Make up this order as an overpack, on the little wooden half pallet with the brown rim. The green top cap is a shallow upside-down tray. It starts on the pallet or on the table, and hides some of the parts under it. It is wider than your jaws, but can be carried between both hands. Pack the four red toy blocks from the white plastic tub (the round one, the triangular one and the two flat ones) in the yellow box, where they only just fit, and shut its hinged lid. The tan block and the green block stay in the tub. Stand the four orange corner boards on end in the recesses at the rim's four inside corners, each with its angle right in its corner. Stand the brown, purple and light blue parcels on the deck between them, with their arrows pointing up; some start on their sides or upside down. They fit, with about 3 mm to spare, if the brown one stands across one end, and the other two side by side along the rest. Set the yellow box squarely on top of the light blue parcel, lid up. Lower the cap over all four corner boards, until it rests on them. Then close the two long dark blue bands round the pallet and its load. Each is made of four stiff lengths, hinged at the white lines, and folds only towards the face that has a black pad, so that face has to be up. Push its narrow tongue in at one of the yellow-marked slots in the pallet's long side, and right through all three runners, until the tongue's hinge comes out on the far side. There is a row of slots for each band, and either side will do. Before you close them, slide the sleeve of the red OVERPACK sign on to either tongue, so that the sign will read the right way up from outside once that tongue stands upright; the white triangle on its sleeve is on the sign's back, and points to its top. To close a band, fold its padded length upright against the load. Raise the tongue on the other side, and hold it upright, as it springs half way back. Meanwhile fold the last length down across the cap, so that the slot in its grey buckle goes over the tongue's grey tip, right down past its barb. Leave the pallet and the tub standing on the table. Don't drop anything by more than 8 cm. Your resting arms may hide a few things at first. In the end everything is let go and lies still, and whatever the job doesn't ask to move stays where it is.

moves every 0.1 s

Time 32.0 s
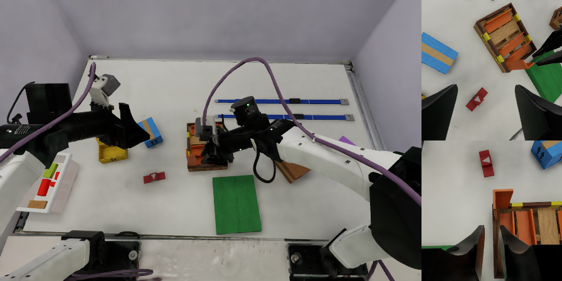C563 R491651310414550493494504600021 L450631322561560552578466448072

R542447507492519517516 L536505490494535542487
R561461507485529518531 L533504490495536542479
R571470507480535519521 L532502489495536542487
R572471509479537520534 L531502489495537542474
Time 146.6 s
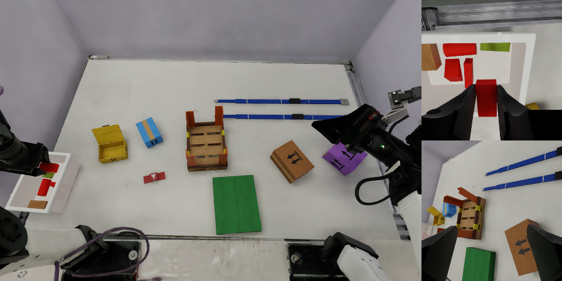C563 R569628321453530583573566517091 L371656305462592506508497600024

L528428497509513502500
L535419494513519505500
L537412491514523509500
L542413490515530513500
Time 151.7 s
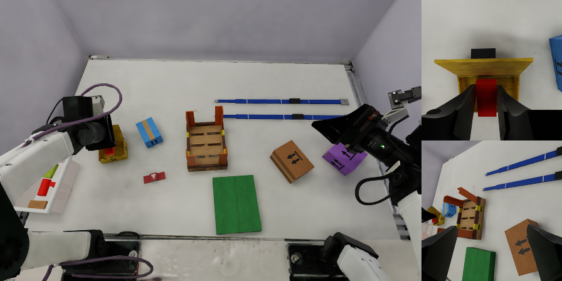C563 R569628321453530583573566517091 L410668332485584553598504521024

hold
hold
L501504499
L501507498
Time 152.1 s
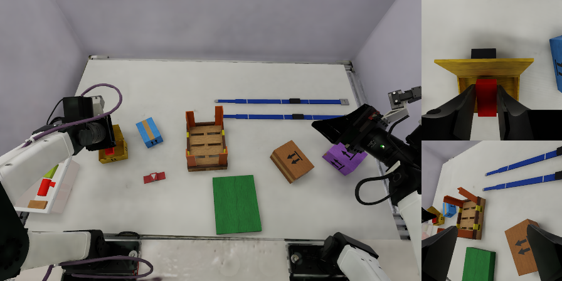C563 R569628321453530583573566517091 L411668332485584553598504521024

L501509498501500499500
L501509498
L501508500
L501507501500500500500
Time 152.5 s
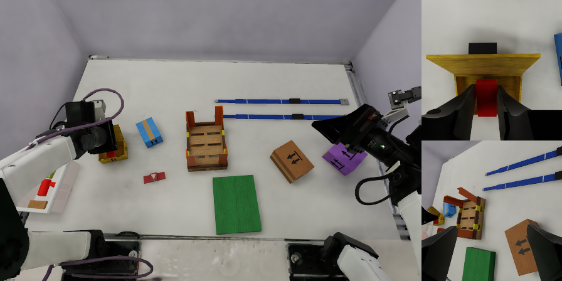C563 R569628321453530583573566517091 L411671330485584553598504521024

L501508501
L501510500
L500514499
L500515499
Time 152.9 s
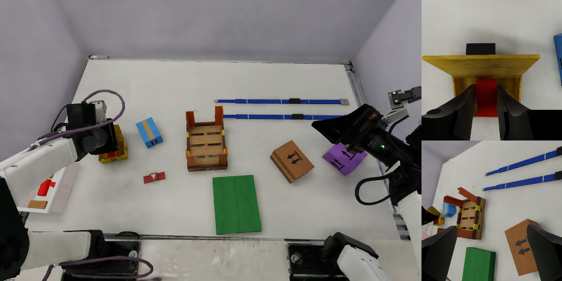C563 R569628321453530583573566517091 L411672331485583554598503521024

L500514500
L500514500497500499500
L500514499497500499500
L500513498497500499500
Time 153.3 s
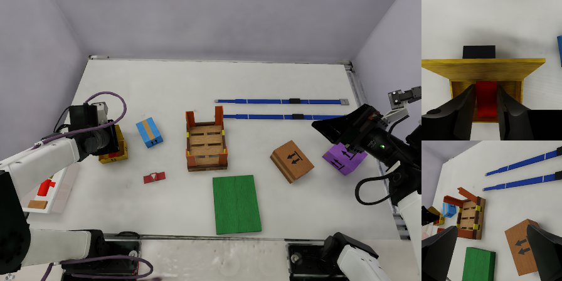C563 R569628321453530583573566517091 L411674331485583554598504521024

L500509498
L500505499499500499500
L500504499
L500504499
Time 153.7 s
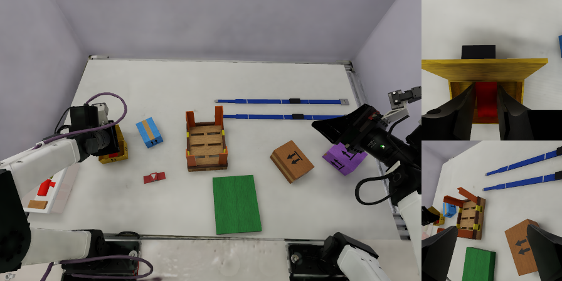C563 R569628321453530583573566517091 L411675331485583554598504521024

L500504499
L500504499
L500503499
L500503499
L501503499
L501503499
L501503499
L501503499
hold
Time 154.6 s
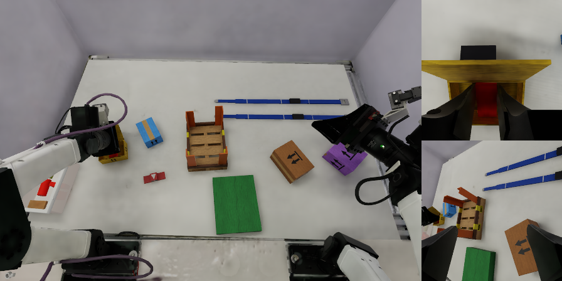C563 R569628321453530583573566517091 L411675330485584553598504521024

hold
hold
hold
L500500500499501500514
L500500500499501500511
